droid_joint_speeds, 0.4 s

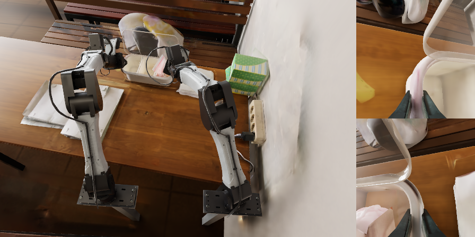R joints 27 138 112 -18 11 35, 583 26 78, 73 14 -67, -10 -95 -31, 11. L joints 12 137 111 -24 28 0, 608 274 74, 66 -35 -67, -12 -92 36, 11. Camera -148 -18 823, 52 1 -86, 6 -100 3

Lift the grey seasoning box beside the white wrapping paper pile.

[0.00, 0.00, 0.00, 0.00, 0.00, -0.01, 1.00, 0.00, -0.01, -0.02, 0.02, 0.00, -0.01, 1.00]
